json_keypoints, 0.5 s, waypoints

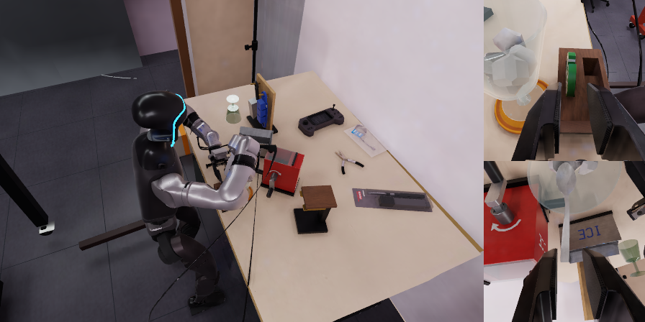R 284 -33 188, 33 33 -88, -62 78 5, 22. L 197 -15 84, -2 -91 -41, -100 1 2, 22. Camera 29 -636 965, 23 60 -77, 93 -36 0
{"right": {"points": [243.5, -72.8, 294.1, 296.9, -49.8, 187.0, 270.5, -16.9, 189.3]}, "left": {"points": [199.8, 94.6, 132.4, 176.3, -14.8, 84.1, 218.5, -15.3, 83.2]}}

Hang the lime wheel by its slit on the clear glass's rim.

{"right": {"points": [238.9, -78.1, 312.1, 290.9, -55.4, 204.3, 265.1, -22.4, 206.9]}, "left": {"points": [200.0, 83.0, 126.8, 178.0, -25.9, 76.9, 220.0, -26.2, 76.6]}}
